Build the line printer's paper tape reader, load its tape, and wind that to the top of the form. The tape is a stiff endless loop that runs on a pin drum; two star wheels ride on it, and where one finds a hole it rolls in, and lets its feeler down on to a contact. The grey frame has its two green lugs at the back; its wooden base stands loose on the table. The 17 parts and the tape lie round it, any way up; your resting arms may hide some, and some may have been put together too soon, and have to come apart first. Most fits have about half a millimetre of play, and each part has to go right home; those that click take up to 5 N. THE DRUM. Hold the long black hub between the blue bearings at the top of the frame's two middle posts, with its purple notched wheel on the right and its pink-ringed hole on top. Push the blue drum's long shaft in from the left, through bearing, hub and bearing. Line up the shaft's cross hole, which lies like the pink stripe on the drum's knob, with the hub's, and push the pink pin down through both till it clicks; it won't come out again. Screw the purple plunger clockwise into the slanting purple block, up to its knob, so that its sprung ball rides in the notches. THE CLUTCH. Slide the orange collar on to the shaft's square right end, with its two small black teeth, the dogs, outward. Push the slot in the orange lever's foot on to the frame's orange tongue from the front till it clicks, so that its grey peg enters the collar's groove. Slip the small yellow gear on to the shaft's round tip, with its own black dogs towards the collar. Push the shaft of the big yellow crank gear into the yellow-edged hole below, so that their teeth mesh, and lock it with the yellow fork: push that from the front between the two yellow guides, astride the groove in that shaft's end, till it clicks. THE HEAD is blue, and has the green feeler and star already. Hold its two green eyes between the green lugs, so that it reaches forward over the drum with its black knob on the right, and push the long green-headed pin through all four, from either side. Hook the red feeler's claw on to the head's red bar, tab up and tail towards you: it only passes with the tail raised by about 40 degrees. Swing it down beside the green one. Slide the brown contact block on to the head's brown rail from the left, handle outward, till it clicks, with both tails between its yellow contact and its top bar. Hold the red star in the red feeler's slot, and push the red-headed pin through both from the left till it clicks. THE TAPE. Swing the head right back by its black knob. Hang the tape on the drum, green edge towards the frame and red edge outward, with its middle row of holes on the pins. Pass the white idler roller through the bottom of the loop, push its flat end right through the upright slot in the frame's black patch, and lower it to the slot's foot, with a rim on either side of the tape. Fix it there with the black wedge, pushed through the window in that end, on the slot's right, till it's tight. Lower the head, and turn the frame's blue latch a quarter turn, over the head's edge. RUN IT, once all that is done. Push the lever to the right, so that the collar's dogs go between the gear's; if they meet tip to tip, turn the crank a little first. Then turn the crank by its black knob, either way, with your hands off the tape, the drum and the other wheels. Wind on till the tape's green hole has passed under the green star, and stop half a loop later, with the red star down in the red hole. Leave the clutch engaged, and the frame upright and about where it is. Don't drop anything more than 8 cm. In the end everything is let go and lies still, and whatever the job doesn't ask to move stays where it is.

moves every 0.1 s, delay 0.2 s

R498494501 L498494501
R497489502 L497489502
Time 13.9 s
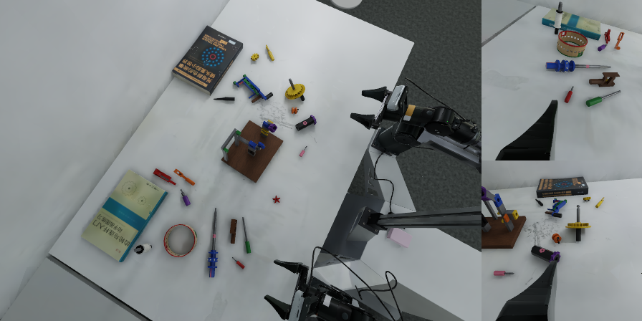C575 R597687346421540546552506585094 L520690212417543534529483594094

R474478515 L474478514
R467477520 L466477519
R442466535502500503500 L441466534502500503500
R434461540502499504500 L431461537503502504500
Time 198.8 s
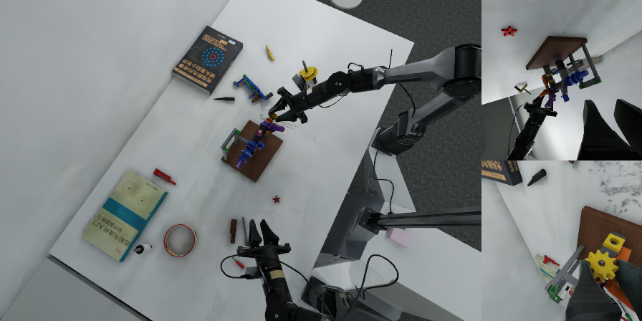C575 R527691338429569490565560454032 L510677251482547586406465499026

R498499498
R499500498
R500499499
R501499500
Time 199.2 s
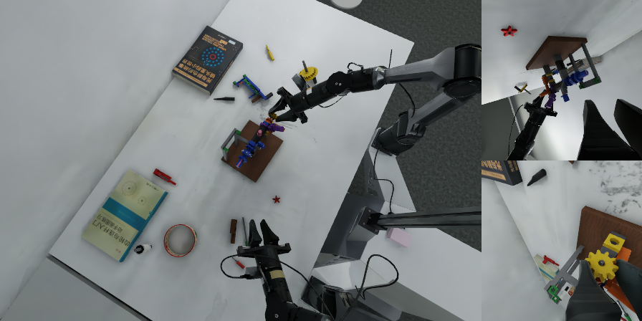C575 R527691338429570490565560454032 L510677251482547586406465499026

R501499500500500500515
R501499500500500500515
R501499500500500500511
R503502502
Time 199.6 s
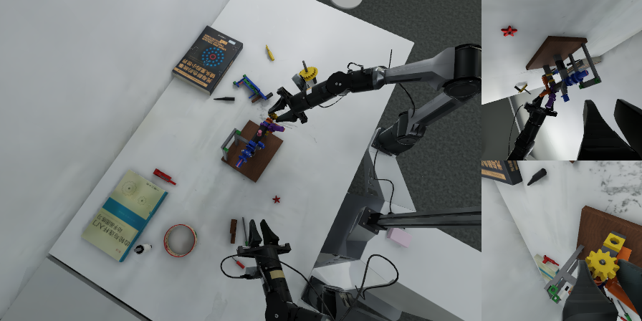C575 R526690337429569489565560454045 L510677251482547586406465499026

R503502502
R503502502
R503502502
R506500502
R509497502
R513491502
R515486503
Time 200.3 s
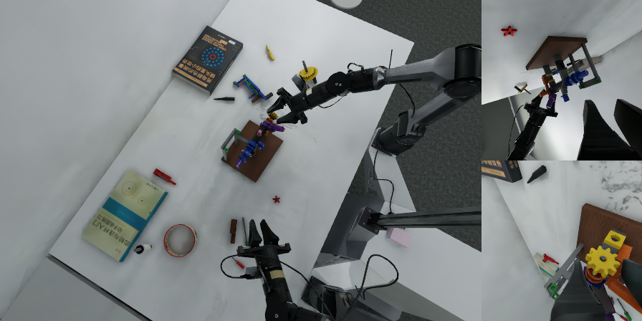C575 R527690337429570489566560454046 L510677251482547586406465499026

R517484504
R518484504
R518483504
R518482504499500500500
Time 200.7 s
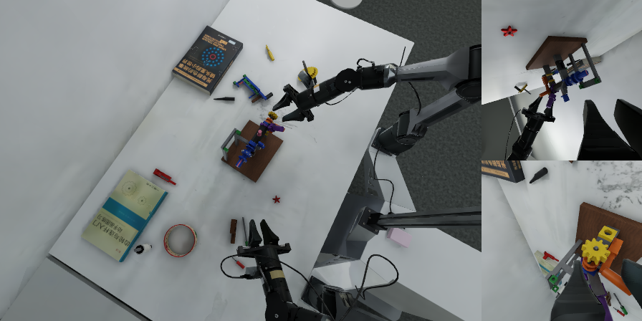C575 R532685338429569489566560455046 L510677251482547586406465499026

R523484512503501499500
R529487520507501499500
R533499537515503496509
R534510550522503495509
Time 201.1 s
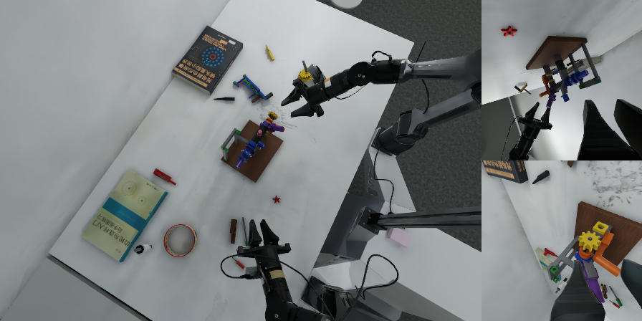C575 R541679342429570492566562457048 L510677251482547586406465499026

R534518560528502492512
R535520567533501492508
R536519569537499491511
R538518570540496490508
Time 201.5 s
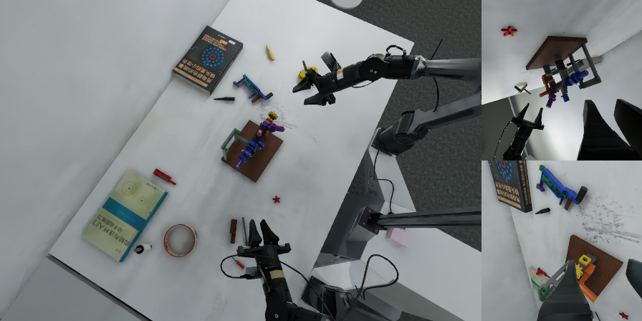C575 R553686359437576513572564474063 L510677251482547586406465499026

R534513559536494490511
R529508548532493491508
R533510547536487487511
R539512549542484483508
